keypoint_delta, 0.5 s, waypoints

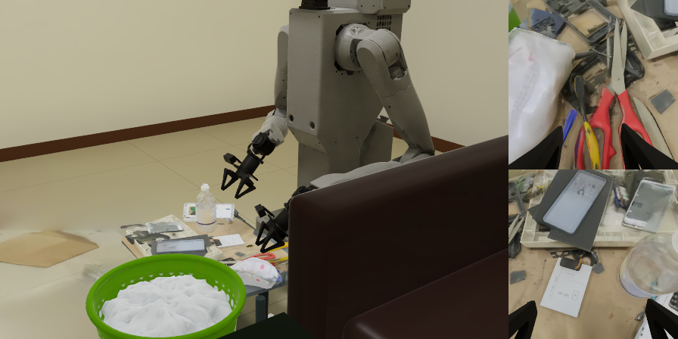R -84 758 1847, -57 71 -40, -57 1 82, 88. L 23 850 1605, -67 72 -19, -26 1 97, 48. Camera 927, 0 34 94, 100 0 0

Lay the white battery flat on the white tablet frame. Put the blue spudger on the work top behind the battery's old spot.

R506563452493515514511513535 L552501487504501487502502507
